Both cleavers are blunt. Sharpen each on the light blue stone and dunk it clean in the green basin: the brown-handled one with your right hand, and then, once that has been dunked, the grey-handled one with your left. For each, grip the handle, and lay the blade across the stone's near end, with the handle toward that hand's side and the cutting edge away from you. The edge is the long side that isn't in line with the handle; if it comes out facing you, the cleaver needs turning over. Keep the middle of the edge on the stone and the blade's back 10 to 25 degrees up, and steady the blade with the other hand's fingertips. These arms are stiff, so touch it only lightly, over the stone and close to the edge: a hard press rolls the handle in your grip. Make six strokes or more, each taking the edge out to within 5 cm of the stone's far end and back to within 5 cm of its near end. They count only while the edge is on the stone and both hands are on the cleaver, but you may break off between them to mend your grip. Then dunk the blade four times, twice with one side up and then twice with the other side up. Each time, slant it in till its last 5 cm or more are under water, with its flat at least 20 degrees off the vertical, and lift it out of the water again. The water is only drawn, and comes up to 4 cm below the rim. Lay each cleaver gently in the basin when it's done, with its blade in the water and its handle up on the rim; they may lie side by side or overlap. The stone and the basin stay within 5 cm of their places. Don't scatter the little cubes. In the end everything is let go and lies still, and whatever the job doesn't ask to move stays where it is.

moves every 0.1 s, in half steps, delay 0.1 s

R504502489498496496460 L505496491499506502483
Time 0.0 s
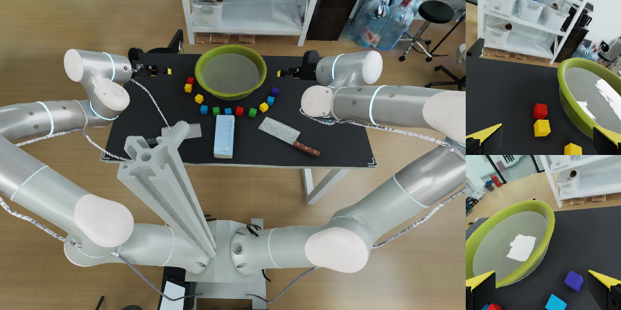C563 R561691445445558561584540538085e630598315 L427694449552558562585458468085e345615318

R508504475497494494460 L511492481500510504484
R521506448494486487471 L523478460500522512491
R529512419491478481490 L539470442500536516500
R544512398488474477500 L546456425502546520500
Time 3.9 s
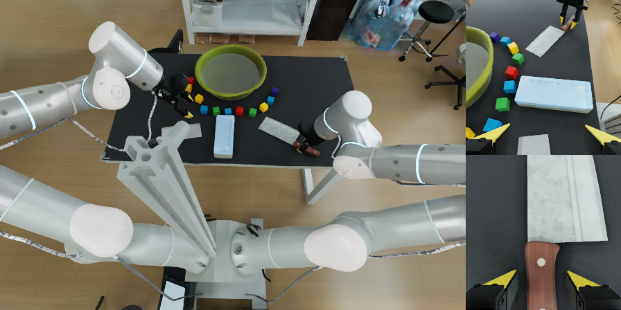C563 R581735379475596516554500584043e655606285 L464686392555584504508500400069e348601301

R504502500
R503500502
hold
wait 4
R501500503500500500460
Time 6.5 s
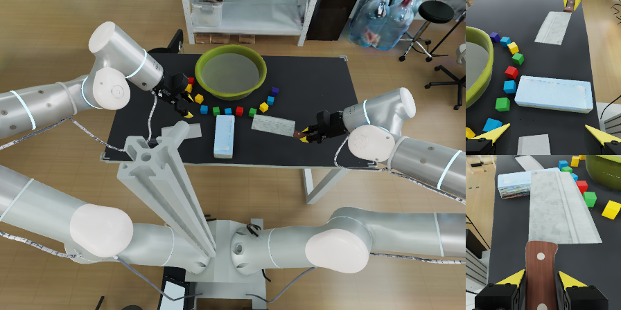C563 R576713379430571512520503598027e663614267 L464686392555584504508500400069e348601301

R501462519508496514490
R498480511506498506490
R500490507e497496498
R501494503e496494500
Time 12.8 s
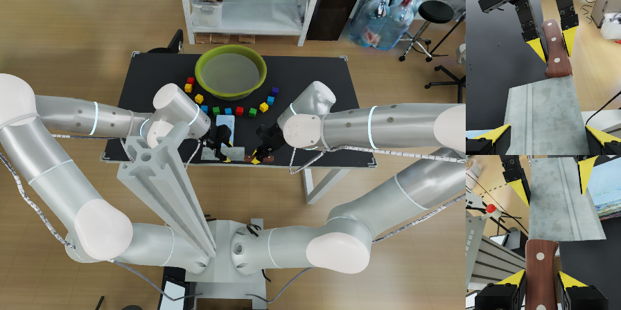C563 R525723356439574472503538593027e626592308 L501722363557581489490494401069e365617339

R503504558499502497490 L502498559
R504504565 L503498567
R504504565 L503498567
R504504565 L503498567
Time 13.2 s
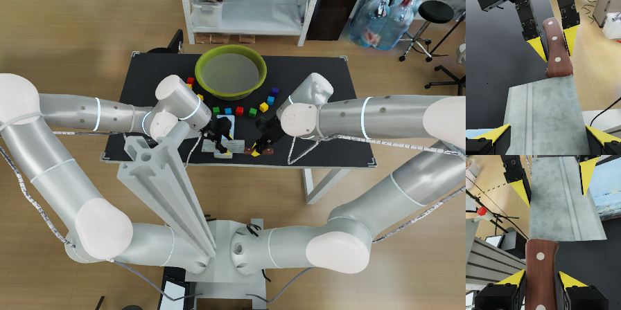C563 R526723366440575471503538593027e623592312 L501722373557581489490494401069e366619341

R502504564 L503498567
R504504565 L503498567
R504504565 L503498567
R504504565 L503498567
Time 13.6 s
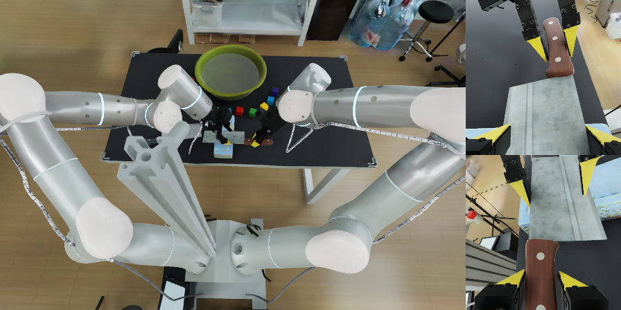C563 R526723377440575471503538593027e620594317 L502722384557581489490494401069e367622343

R501504566 L503498567
R501504554 L500498556
R502502540 L498498543
R501502510 L498498511
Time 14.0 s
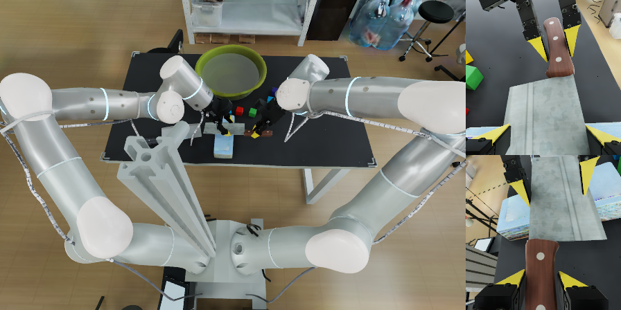C563 R526723387440575472503538593027e617595322 L502722394557581489490494401069e368624346

R501502487 L495498488
R502502462 L494498462
R502500445 L495500446
R501500438 L494500439
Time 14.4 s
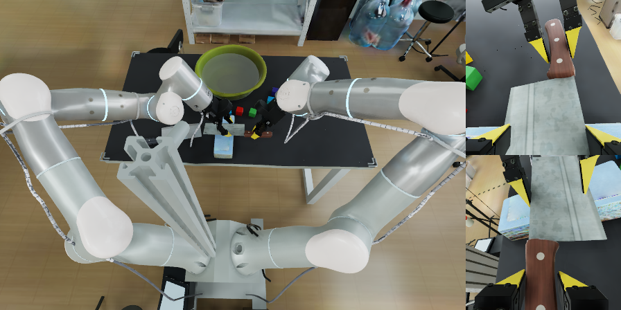C563 R526723385440575472504538593027e617595322 L502722393558581490491494401069e368624346

R500500437 L494500439
R500500437 L494498439
R500500437 L495498437
R500500437500498500490 L495498437
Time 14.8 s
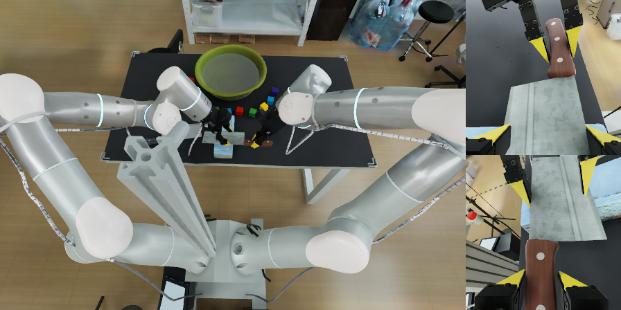C563 R526723374440575472504538593027e620593316 L501722381558581490491494401069e366621343

R501500438e527500474 L496498440
R501500438e527500474 L496498440
R500502437 L497498438
R500504449 L497498450
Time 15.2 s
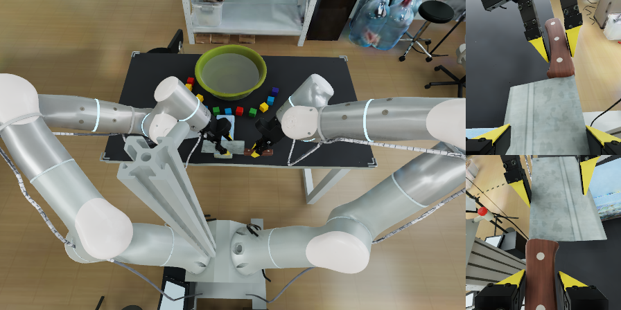C563 R525723362440575472504537593027e625592310 L501722369558581490491494401069e365618340

R502504462 L497498461
R502502480 L499498481
R502502492 L500498493
hold
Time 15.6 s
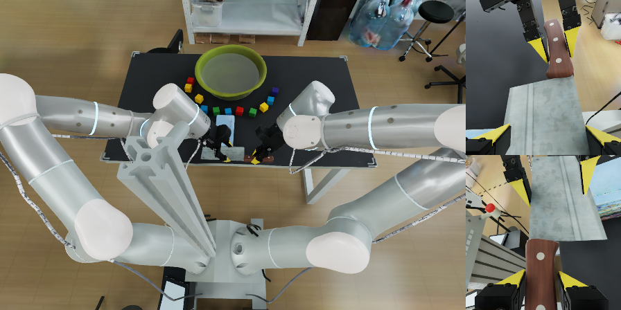C563 R525723355440575472503537593027e627592308 L501722362557581489490494401069e365617338

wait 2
R503502511 L499498513
R503504523498502499490 L501500526
R504504544 L502500548
R503504558 L502502559
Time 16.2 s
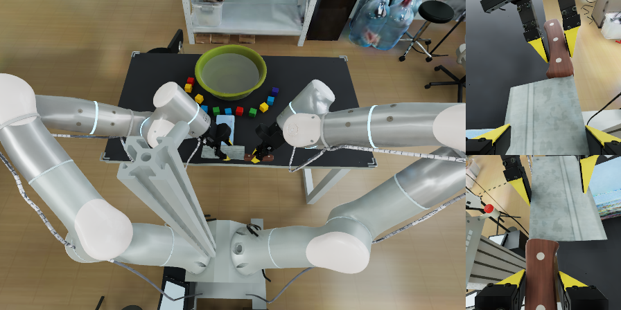C563 R525723358440575471503538593027e626592309 L501722365557581489490494401069e365617339

R502504564 L504500565
R502502564 L503500567
R502502564 L504500565
R502502564 L504500565
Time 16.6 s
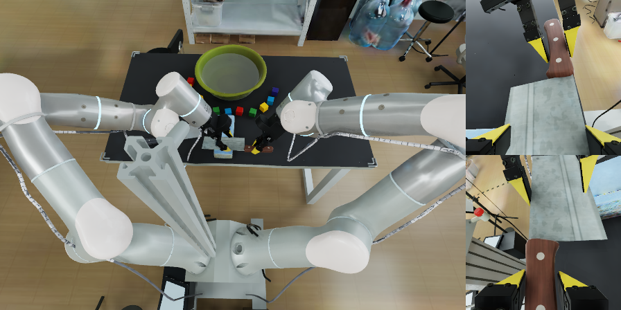C563 R526723369440575471503538592027e623593314 L501722376557581489490494401069e366619341

R502504564 L501502566
R502504564 L503502567
R502502564 L503502567
R500502563 L503502567
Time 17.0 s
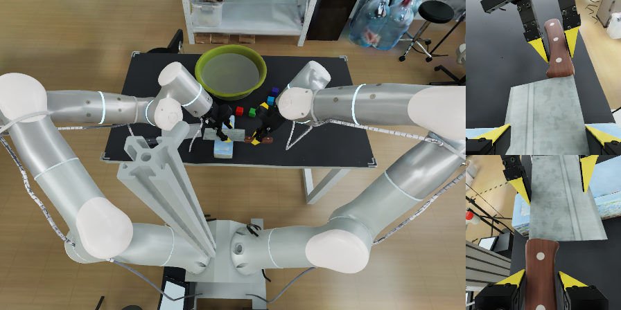C563 R526723380440575471504538592027e620595319 L502722387557581489490494401069e367622344

R499502553 L501502554
R499500541 L499502541
R499500509499498502490 L497502510
R499498486 L495502488
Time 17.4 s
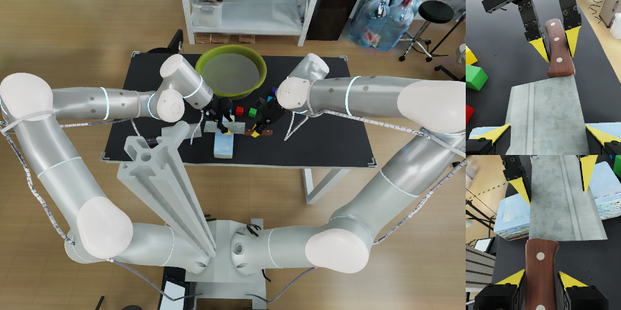C563 R526723388440575471504538592027e617596323 L502722396557581490490494401069e369624346

R498500460 L494502462
R497498445 L495502449
R495498437 L494502439
R496498435 L495502437
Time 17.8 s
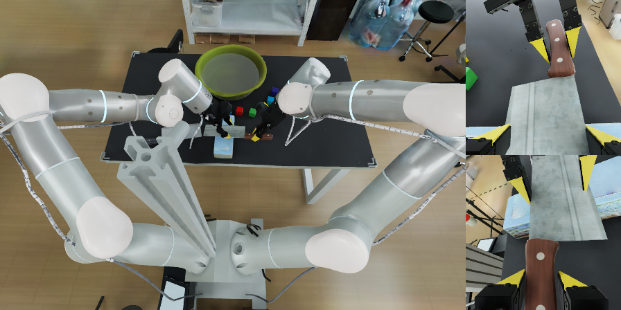C563 R526723383440574471504538592027e619596321 L502722390558581490491494401069e367623345

R496498435 L495502437
R496498435 L497500438
R496498435 L497500438
R496498435 L497500438
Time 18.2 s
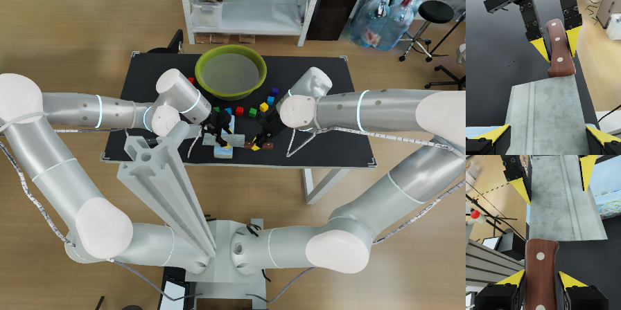C563 R526723370440574471504539592027e623594315 L501722378558581490491494401069e366620342

R498498436 L498500436
R498498436 L498500436
R498500448 L498500448
R499500462498498499490 L500500461
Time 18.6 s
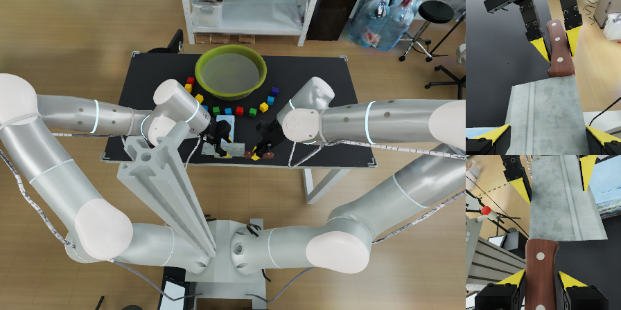C563 R526723359440574471504539592027e626593310 L501722366558581490491494401069e365617339

R501502491 L502500492
R501502514 L503500515
R502502540 L504500541
R502502557 L503500558
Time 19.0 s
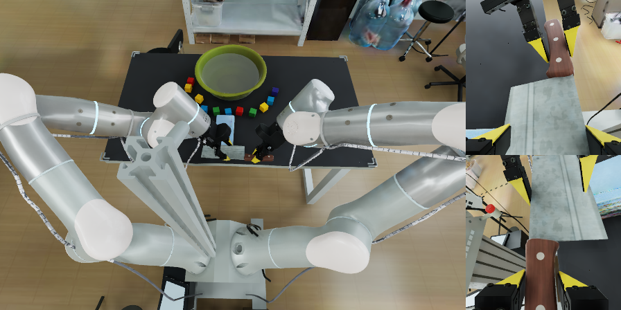C563 R526723358440574470503539592027e626593309 L501722365557581489490494401069e365617339

R502502564e491512532 L503500567
R502504564e490514533 L503500567
R500504563 L504500565
R500502563 L504502565
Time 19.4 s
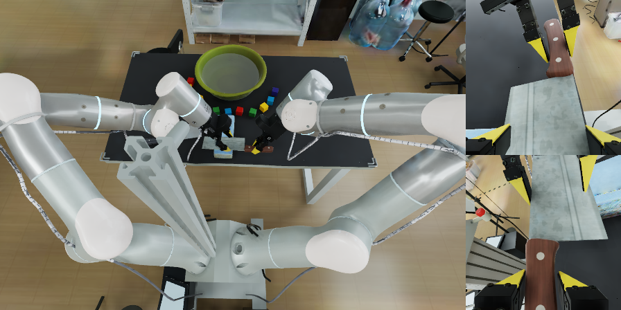C563 R526723368440574470503539592027e624594314 L501722376557581489490494401069e366619341

R500502563 L504500565
R500502563 L503500567
R499502564 L503500567
R499502564 L503502567
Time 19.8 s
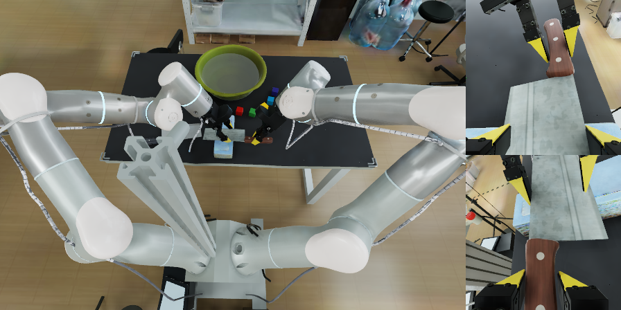C563 R526723378440574470503540592027e621596319 L501722386557581489490494401069e367621344

R499500553 L501502554
R500500539 L501500542
R499500509 L498500511
R499498486 L495502488
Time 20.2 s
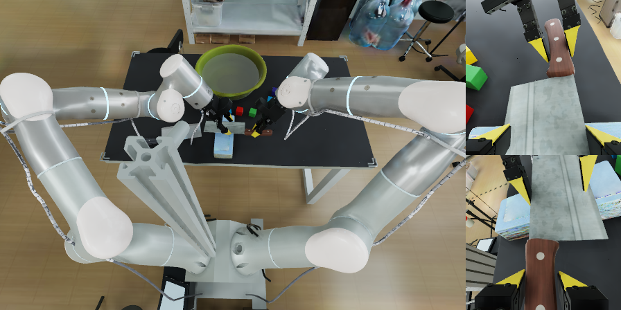C563 R527723388440574470503539592027e619597323 L502722396557581490490494401069e369624346

R498500460 L495502460
R497498445 L496502447
R497498438 L496502440
R498498436 L495502437
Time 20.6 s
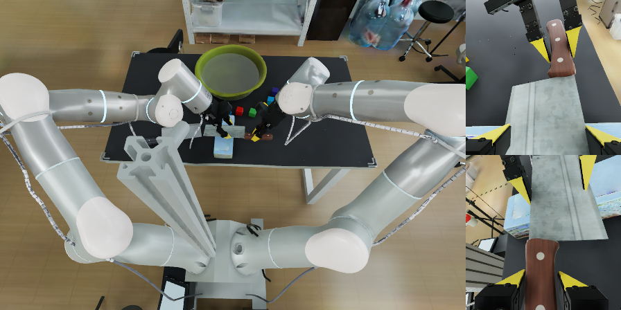C563 R526723381440574471504540592027e620596320 L501722389558581490491494401069e367622344

R496498435 L495500437
R496498435 L497500438
R498498436 L497500438
R498498436 L498500436
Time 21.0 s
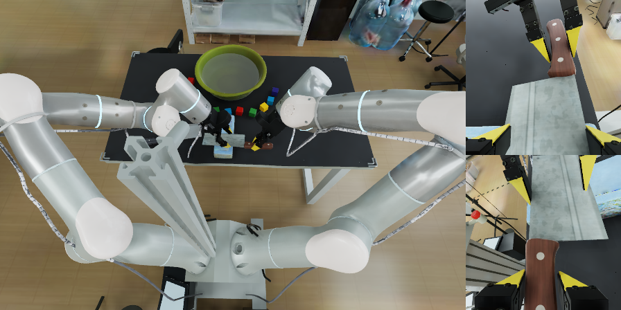C563 R526723370440574471504540592027e624594315 L501722378558581490491494401069e366620341

R498498436 L497500438
R498498436 L497500438
R498500448499498502490 L498500448
R500500461 L500502461
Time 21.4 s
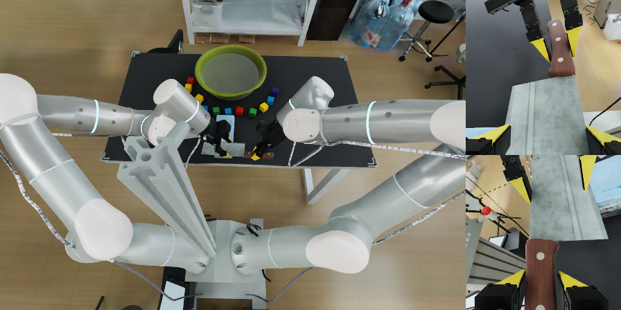C563 R526723359440574470504540592027e627593310 L501722366558581490491494401069e365617339

R499500481 L499502481
R498500492 L500502493
hold
hold
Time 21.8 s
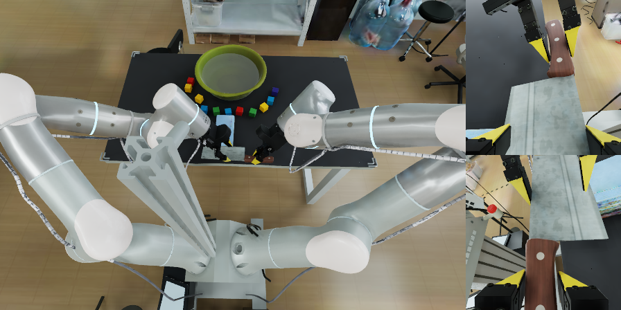C563 R526723355440574470503540592027e628593308 L501722363557581490490494401069e365616338

hold
R500500512 L500500512
R500502523499500497490 L502500524
R502502543 L503500546
R502502557 L505500559
R502502564 L504500565
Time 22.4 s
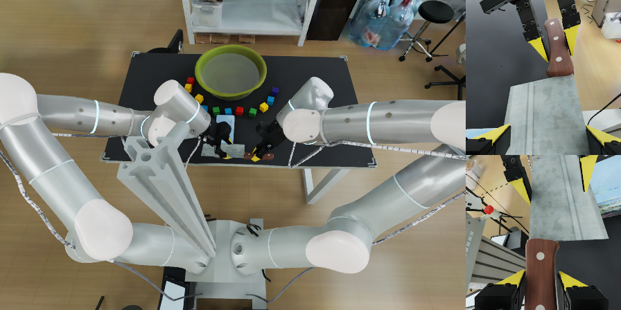C563 R526723360440574469503540591027e626594311 L501723367557581489490494401069e366617339

R502502564 L503500567
R502504564 L504500565
R504504565 L505500566
R502502564 L505500566
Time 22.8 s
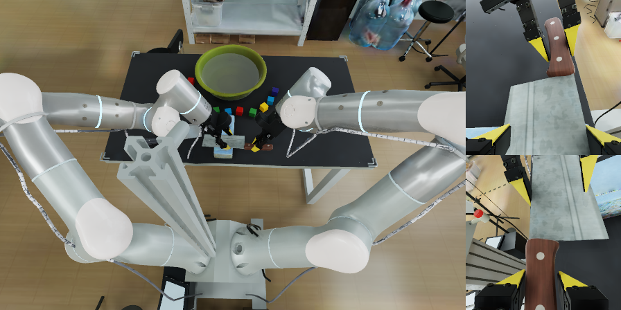C563 R526723371440574469503540591027e623595316 L501723379557582489490494401069e366620342

R502502564 L505498566
R502502564 L504498565
R502502564 L504500565
R502502552 L503500555
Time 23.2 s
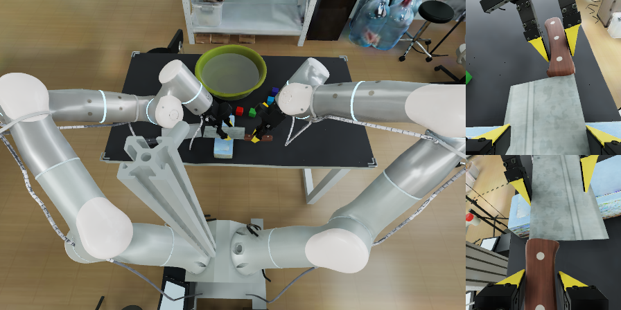C563 R526723382440574469503540591027e620596321 L501723390557582489490494401069e368622345

R501502538 L501500542
R502500508 L498500511
R501500487 L498500487
R500500461 L497500461
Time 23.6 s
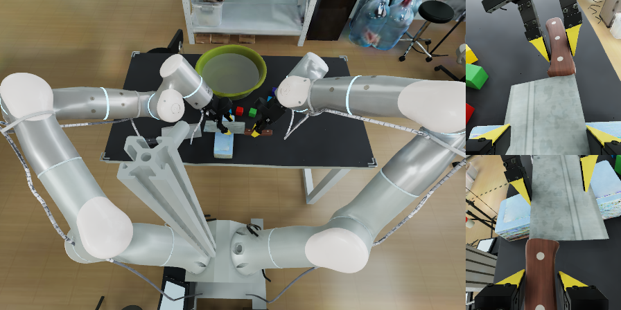C563 R526723387440574470504540591027e618597323 L502722395557581490490494401069e369624346

R497500445 L496500447
R498498436 L497500438
R499498434 L498500436
R498498436 L498498436
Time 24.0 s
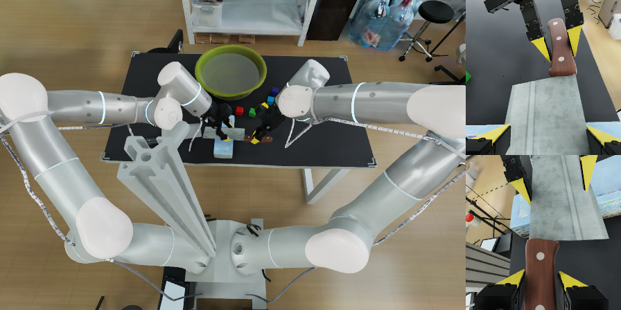C563 R526723379440574470504540591027e621596320 L501723387558581490491494401069e367622344

R498498436 L498498436
R500498437 L497498438
R500498437 L500500437
R500500437 L500500437
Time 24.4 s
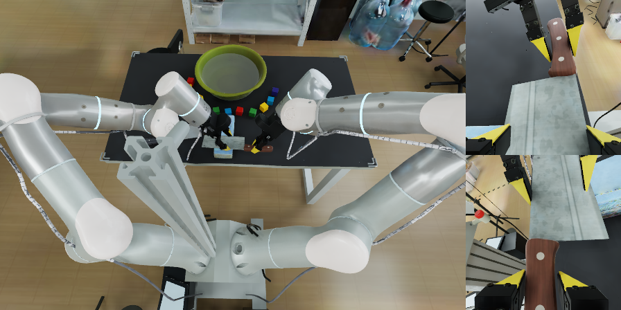C563 R525723366440574470504541591027e624594314 L501723374558581490491494401069e366619341

R498500436 L498500436
R500500449 L500498449
R500500461e519504483 L501498459
R502502492 L502498492
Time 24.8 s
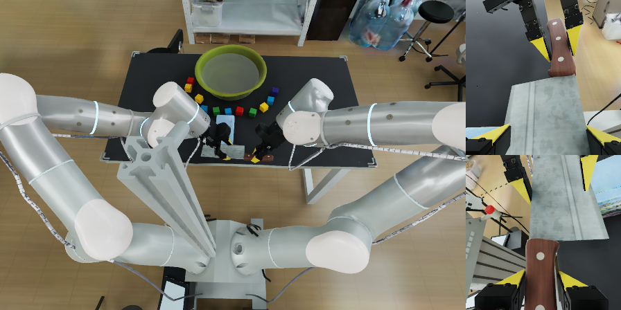C563 R525723356440574470504540591027e627593309 L501723364557581490491494401069e365617339

R503504515 L504500514
R504504541 L504498541
R504504556 L503500558
R504502565 L505498566
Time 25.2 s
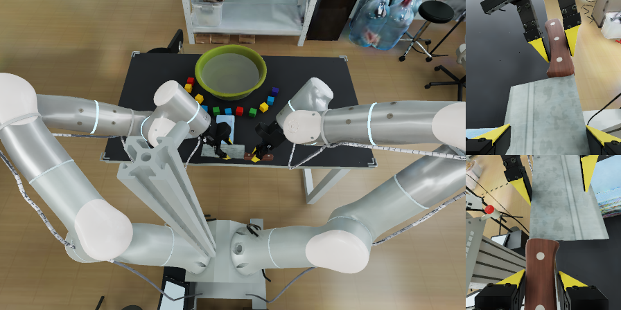C563 R525723359440574469503540591027e627594311 L501723367557581489490494401069e366617339

R504502565 L504500568
R504502565 L503500567
R504502565 L503500567
R502504564 L503500567
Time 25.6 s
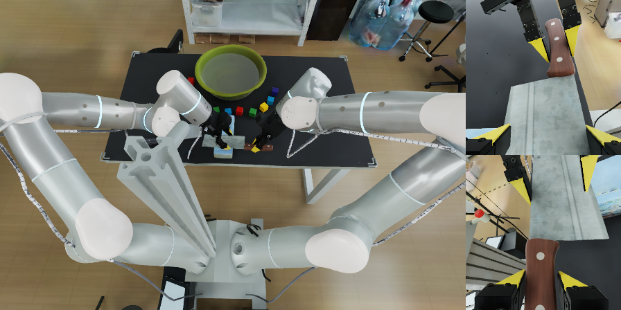C563 R526723371440574469503540591027e624595316 L501722378557581489490494401069e367619342

R502504564 L503500567
R502504564 L503500567
R502502564 L504500568
R501502554 L503500555
